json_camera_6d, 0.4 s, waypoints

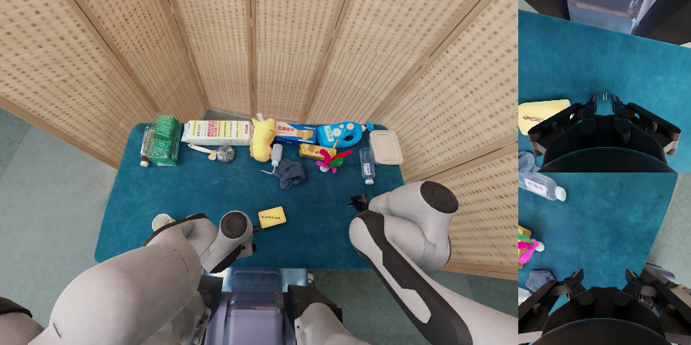R 352 167 668, 0 37 93, 25 90 -36, 85. L -66 254 784, 0 37 93, -98 16 -7, 27. Camera 853, 0 -37 -93
{"right": {"position": [0.352, 0.167, 0.668], "rotation": [0.967, -0.236, 0.094, 0.254, 0.900, -0.355], "gripper": 0.085}, "left": {"position": [-0.066, 0.254, 0.784], "rotation": [0.173, 0.917, -0.359, -0.985, 0.160, -0.067], "gripper": 0.027}}

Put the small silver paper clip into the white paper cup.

{"right": {"position": [0.352, 0.167, 0.668], "rotation": [0.967, -0.236, 0.094, 0.254, 0.900, -0.355], "gripper": 0.085}, "left": {"position": [-0.065, 0.258, 0.789], "rotation": [0.178, 0.917, -0.357, -0.984, 0.165, -0.067], "gripper": 0.027}}
